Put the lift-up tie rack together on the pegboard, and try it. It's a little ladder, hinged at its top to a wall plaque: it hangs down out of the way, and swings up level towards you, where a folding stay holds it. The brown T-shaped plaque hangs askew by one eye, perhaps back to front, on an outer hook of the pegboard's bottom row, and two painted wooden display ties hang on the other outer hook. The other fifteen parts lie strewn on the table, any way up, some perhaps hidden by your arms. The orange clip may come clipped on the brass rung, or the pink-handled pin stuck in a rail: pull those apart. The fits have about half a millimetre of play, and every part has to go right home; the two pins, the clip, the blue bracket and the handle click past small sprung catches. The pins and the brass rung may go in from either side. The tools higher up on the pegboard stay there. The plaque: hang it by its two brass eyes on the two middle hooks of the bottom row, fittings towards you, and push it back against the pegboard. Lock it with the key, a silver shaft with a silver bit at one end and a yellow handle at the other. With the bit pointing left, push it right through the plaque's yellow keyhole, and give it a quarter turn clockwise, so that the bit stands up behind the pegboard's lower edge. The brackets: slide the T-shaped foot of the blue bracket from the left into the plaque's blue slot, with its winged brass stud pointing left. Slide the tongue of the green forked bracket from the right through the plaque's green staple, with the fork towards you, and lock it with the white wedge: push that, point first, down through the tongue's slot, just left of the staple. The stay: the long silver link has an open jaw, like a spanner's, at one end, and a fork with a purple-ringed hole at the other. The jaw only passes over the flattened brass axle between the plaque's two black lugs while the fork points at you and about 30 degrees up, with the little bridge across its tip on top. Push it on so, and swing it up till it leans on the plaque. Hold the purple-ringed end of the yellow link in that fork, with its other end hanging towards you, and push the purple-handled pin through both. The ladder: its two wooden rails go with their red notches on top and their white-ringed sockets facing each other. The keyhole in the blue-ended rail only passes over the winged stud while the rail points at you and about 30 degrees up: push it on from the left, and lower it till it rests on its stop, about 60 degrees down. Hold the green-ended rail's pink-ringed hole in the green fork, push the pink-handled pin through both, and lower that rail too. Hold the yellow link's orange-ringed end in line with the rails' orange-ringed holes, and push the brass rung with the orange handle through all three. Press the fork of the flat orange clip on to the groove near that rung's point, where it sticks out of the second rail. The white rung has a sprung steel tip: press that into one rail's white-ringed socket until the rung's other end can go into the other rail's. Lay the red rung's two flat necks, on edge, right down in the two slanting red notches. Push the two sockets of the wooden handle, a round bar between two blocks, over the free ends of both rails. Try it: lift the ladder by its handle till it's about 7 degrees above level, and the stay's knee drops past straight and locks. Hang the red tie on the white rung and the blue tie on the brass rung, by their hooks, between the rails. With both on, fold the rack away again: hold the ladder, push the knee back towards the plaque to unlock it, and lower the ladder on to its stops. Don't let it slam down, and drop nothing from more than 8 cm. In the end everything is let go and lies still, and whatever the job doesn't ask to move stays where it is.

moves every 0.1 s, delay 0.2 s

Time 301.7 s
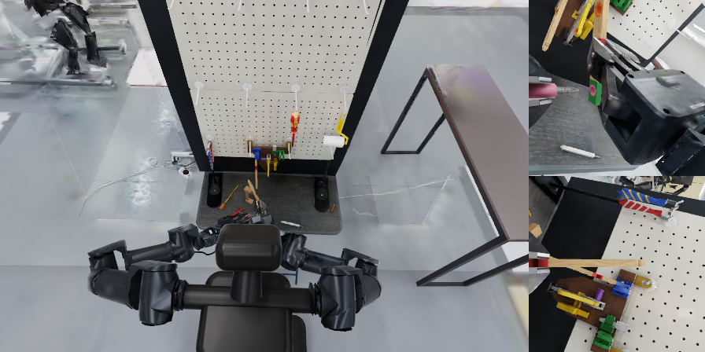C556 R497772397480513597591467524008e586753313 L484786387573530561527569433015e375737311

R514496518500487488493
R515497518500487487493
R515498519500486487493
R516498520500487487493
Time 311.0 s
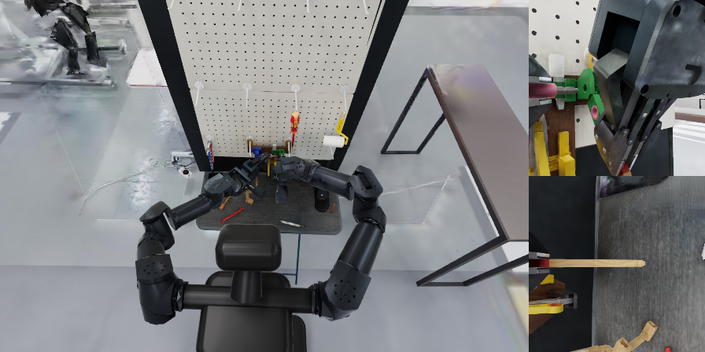C556 R519773434502586552400501501008e579700354 L505756448569497572501600504015e411738346

R500498502
R500498502
R500499501
hold
R502500500
R503502500501502501493
R504502500
R504501500
R503501500
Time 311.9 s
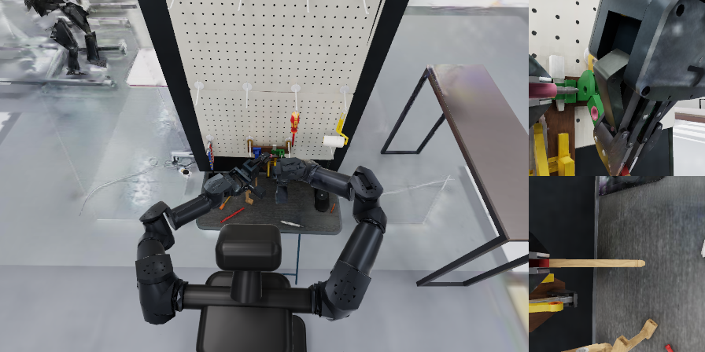C556 R519774434501585552400500502008e579700354 L505756448569497572501600504015e411738346

R503501501
R503501501
R503501501
R503501501
R503501501
R502501500
hold
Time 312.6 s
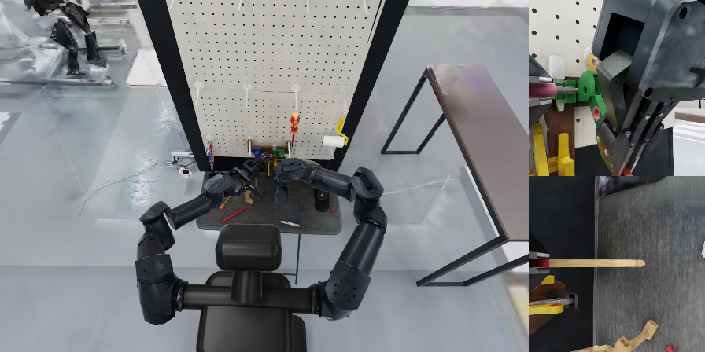C556 R519774434501585552400500502008e580701353 L505756448569497572501600504015e411738346

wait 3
R500499500
hold
R500497501
R500496502499501500493
R500495503
R500494503499500500493
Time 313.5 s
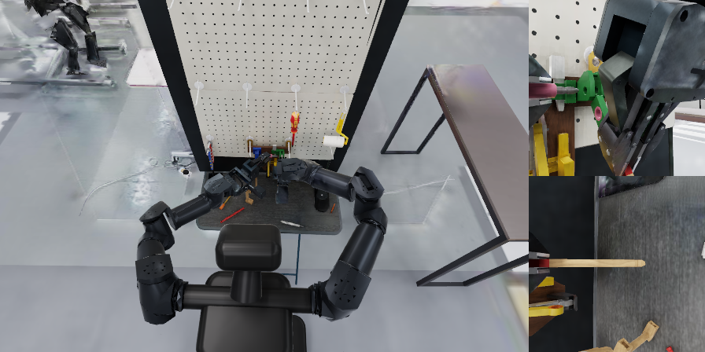C556 R520774434502586552400500503008e580701353 L505756448569497572501600504015e411738346

R500495503
R500496503
R500497502
R500498501
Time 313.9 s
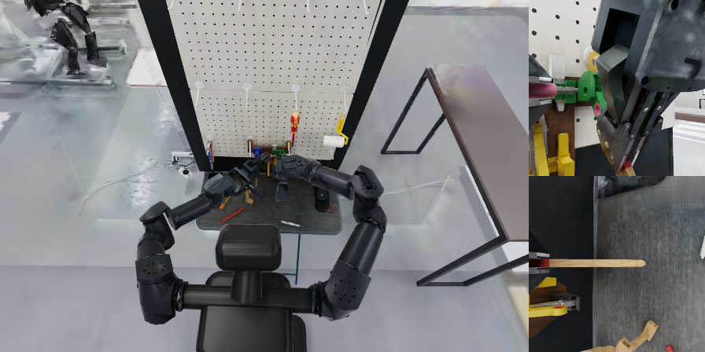C556 R520773435502586551400501503008e579700354 L505756448569497572501600504015e411738346

R500498501
R500498501
R500498501
R500498501
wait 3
R500498502
R500497503
R500494505
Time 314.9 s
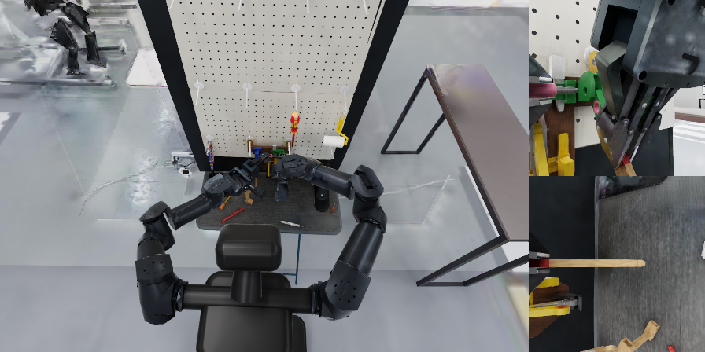C556 R520772435502586551400500503008e579699354 L505756448569497572501600504015e411738346

R500492506
R500491507
R500492507
R500493505
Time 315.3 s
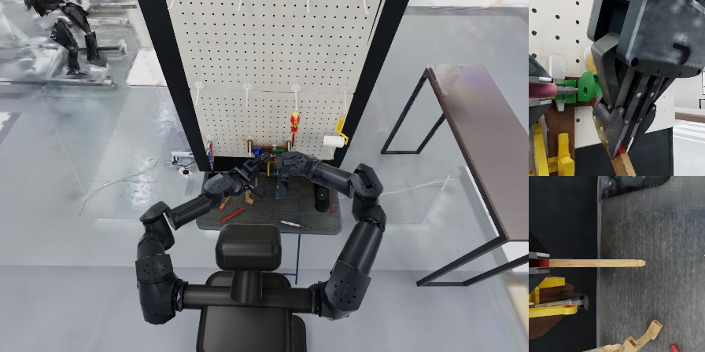C556 R520769437502586551400500503008e578698354 L505756448569497572501600504015e411738346

R500494504
R500497502
hold
hold
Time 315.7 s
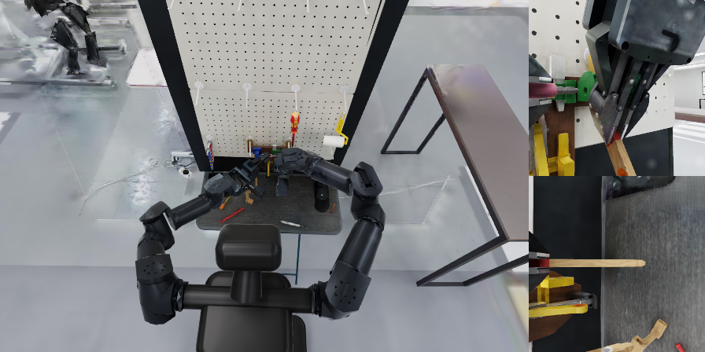C556 R520767438502586551400500503008e577697355 L505756448569497572501600504015e411738346

hold
L501500500499499500490
L503501499497499500490
L505501498496499500490
L505500499496498499490
L504499499
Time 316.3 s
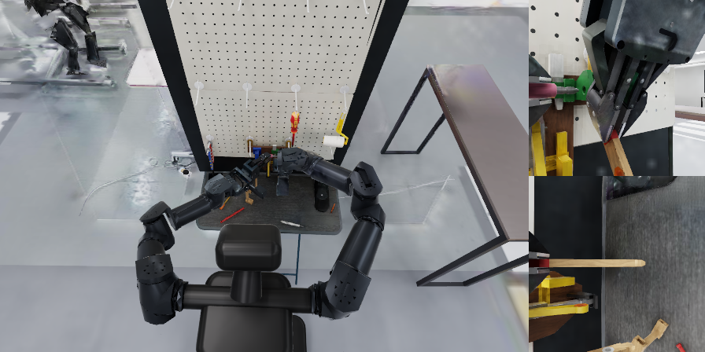C556 R520767438502586551400500503008e577697355 L506756448569499573500600501015e411738346

L502500499
L501501500
L503501500
L504501500
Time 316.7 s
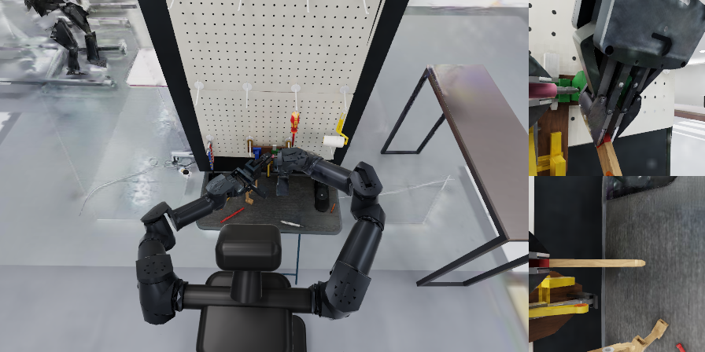C556 R520767438502586551400500503008e577697355 L507756448568500574501600499015e412739346

L504501500
L504501500
L504501500
L504501500
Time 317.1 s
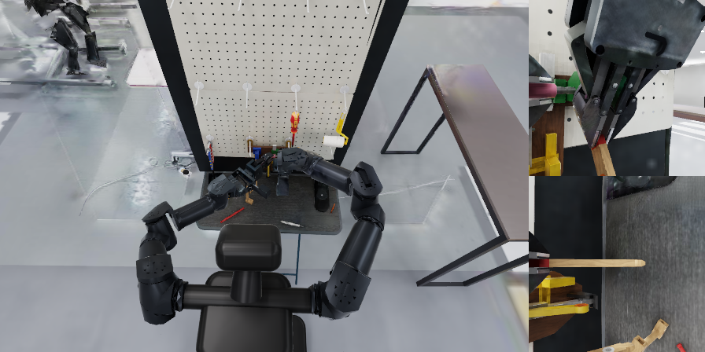C556 R520767438502586551400500503008e577697355 L509756448567500574502600499015e413739346

L504500500
L502500500
hold
hold
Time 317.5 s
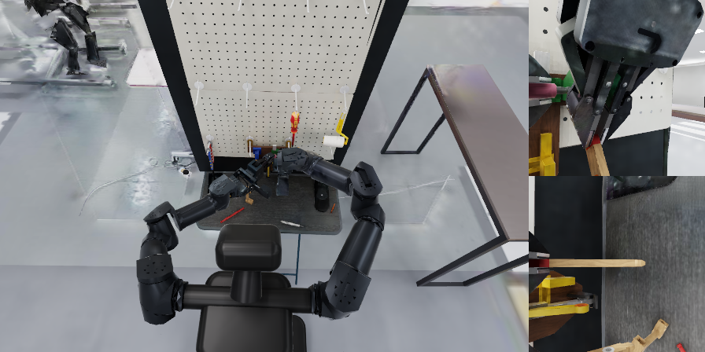C556 R520767438502586551400500503008e577697355 L510756448567500574502600498015e414739346

hold
L502500500
L503500500
L505500500
L507501499
L508501499
L507501499
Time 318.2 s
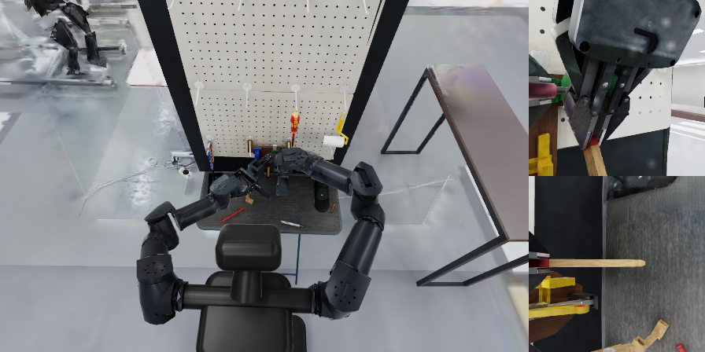C556 R520767439502586551400501504008e577697355 L511756448567500574501600499015e415739347

L507501499
L507501498
L507502498
L508502498
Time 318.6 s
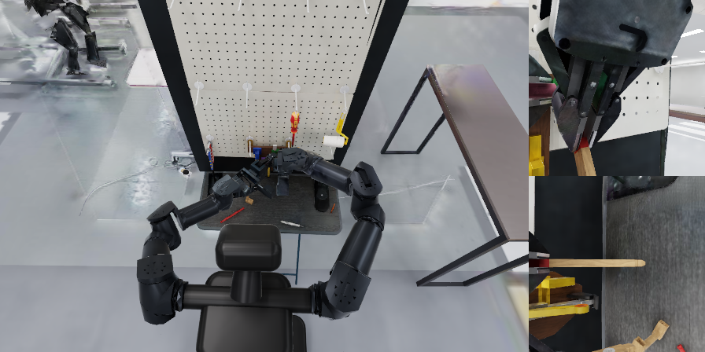C556 R520767439502586551400501504008e577697355 L513756448567500574501600499015e416740347

L508501497
L507501497
L507502496
L507502496
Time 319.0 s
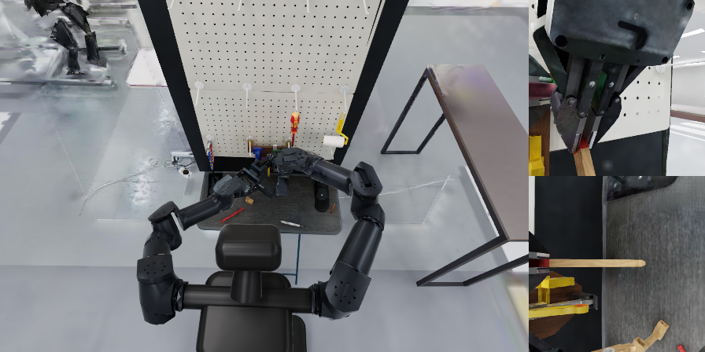C556 R520767439502586551400501504008e577697355 L513756448566500575501600499015e417740347

L507501496
L507501496
L507502496
L507502496
L507502496
L507501496
L507502496
L507502496
L507501496
L507502496
L508502496
L509502495
L510502494
L510502494
L510502493
L510502493
L510502493
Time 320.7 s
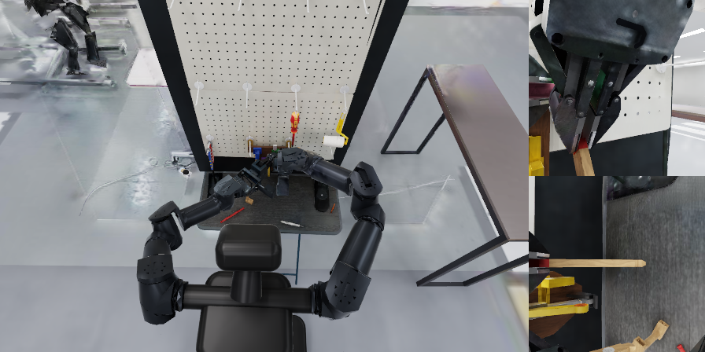C556 R520767439502586551400501504008e577697355 L513756448566500575501600500015e417740347

L510503493
L510502493
L510502493
L510502493
L510502493
L510502493
L510502493
L510502493
L510502493
L510502493
L510502493
L508502495499502500514
L506502496499502500505
L502500498500501500508
R502500502502500500493 L495499501
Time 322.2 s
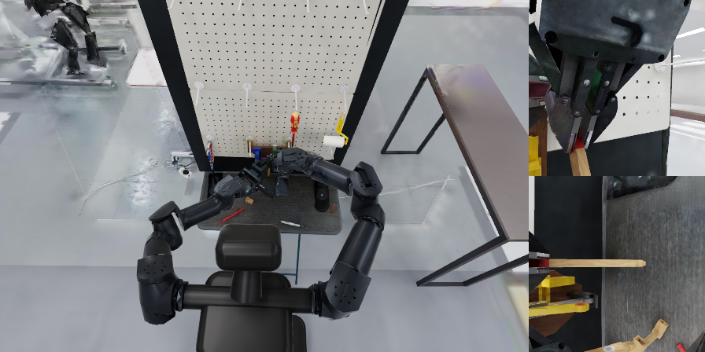C556 R520767438502586551400500503008e577697355 L515756447567500575501600499021e417740347

R502500502504500500493 L491499496
R502502501504500500493 L488499492
R503502501505501500493 L484501485499499499500
R503503502506501500493 L481503481
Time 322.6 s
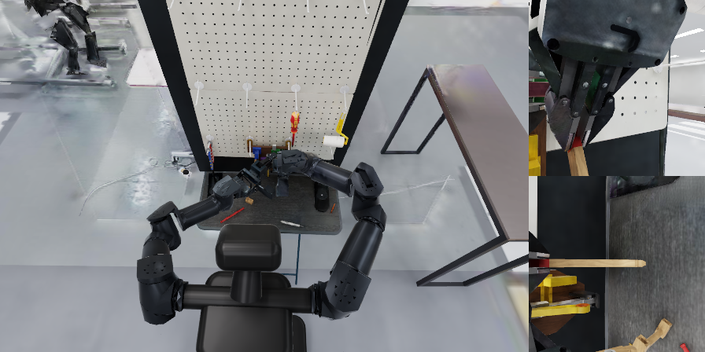C556 R519767439501584554400500503008e579698354 L512756446567500574501600500024e414740346

R503503502505500500493 L479505480496499495500
R503502501504500499493 L479507482493498492500
R503502501 L479508485491497489500
R503502500 L482508488491497489500
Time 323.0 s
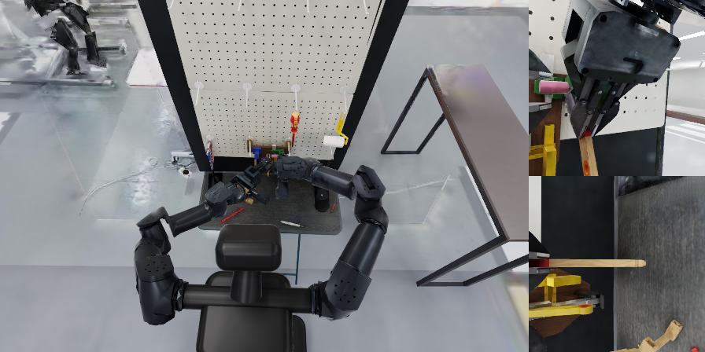C556 R519767440501580561400499502008e580699353 L505757439566500576507600494024e406742340

R503502500501501500493 L485507491493497492500
R503502500 L488505493494498493500
R503501500 L490504495495498493500
R503501501 L491504496496498495500
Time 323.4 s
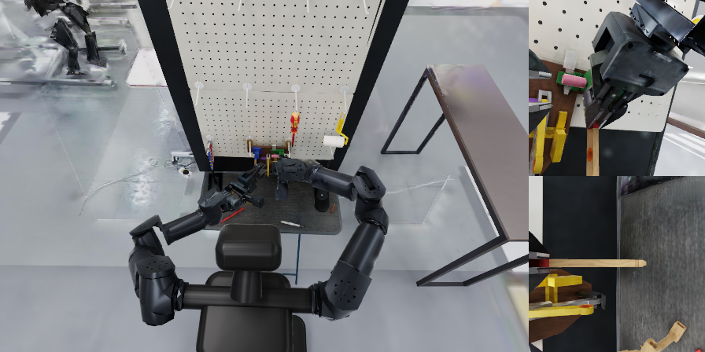C556 R519768440501579562400499503008e581700353 L499760435563500578520596483024e402745335

R503501501 L492504495496499496500
R503501501 L492503496497499496500
R503501501 L495501498498499497500
R503501501 L495502497498499497500
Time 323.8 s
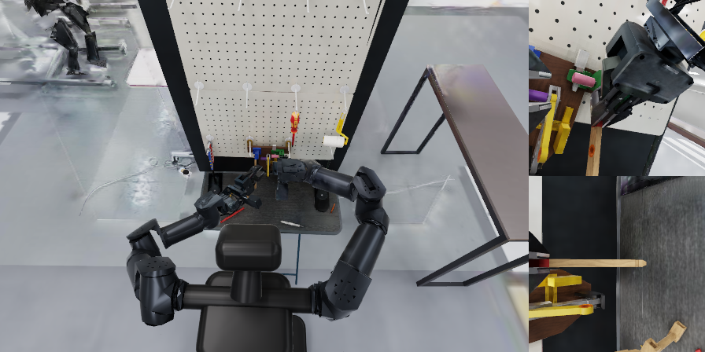C556 R519768440501579562400499503008e581700353 L496761433562500579527594479024e400746332

R503501501 L493502497497499496500
R503501500 L494503498498499497500
R502500500 L497500499
hold
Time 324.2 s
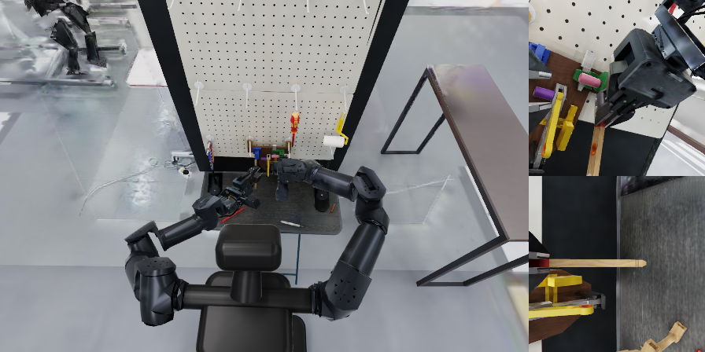C556 R520768440501579562400499503008e581700353 L494762432561500579531592476024e399747331

hold
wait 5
R501500501500500500514
R501500501501500500505
R501500501501500499509 L501500500499500498500
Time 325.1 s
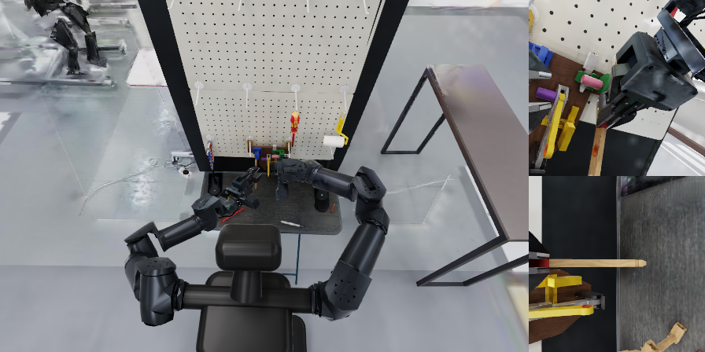C556 R520768440502579562400500503009e581700353 L494762432561500580531592476024e399747330

R500501499 L501500501498499497500
R499497495 L502499502496498492500
R499492491 L503498503494497488500
R499486487500500501500 L504498503493496486496
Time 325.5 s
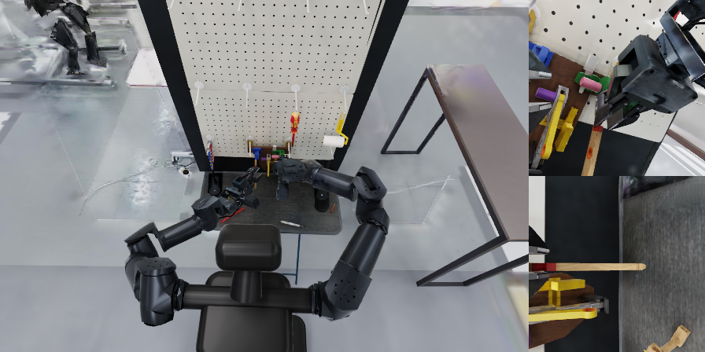C556 R521767440503578563400501504018e582699352 L494761432560499580537589474024e400748330

R499482485 L504498503492495485500
R499485488502501505500 L504498503492496485494
R500489491504502509500 L503498504492496485500
R502499493505504513500 L503498504492495484495
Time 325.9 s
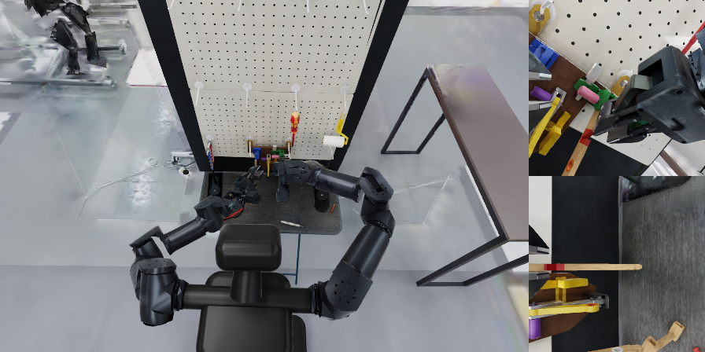C556 R520761435502577563400499504018e586698350 L496760433555496583555577468021e403752328

R502506495505505515500 L504498503492495484500
R503510495505506516500 L505498503492496484495
R503509496506506516500 L504497504493496484500
R503510496505505516500 L504498504493496484495
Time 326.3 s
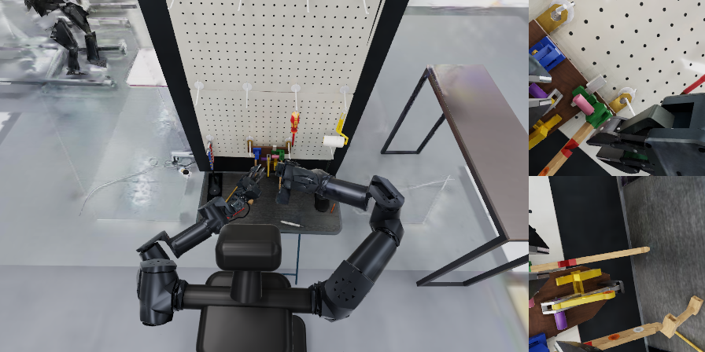C556 R521759434491569572404476511018e594703344 L497759435547494588575556463015e410756326

R503510496505505516500 L503499503492496485500
R503510496506506516500e509526484 L503498503492495485500
R502511495505506516500e507526484 L504498503492495484500
R502512495505506516500 L505498503492496484500
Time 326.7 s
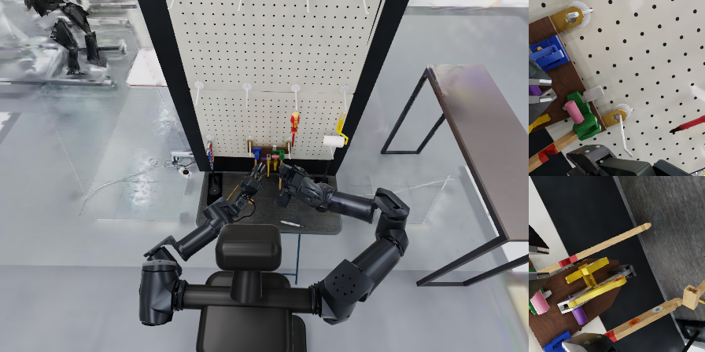C556 R523760434483558580413453515018e598711338 L498758436540494591587533464010e416760324

R502510496506505516500 L503499504492496484500
R501511495505505516500 L504498506493496486500
R503510496505506516500 L505499507493496487500
R501509496506506516500 L506498512495497490490e509495513
